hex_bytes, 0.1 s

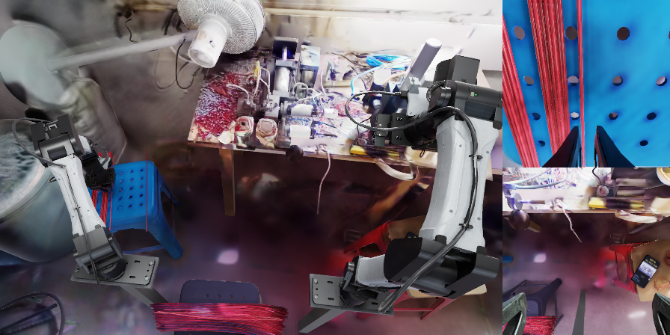R 346 530 436, 3 89 46, 100 1 -9, 98. L -534 1061 595, 1 100 -3, 98 0 21, 13. Camera 838, 2 83 56, 100 -3 0

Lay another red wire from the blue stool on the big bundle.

8008008008008008000017FF801873800800800DF2
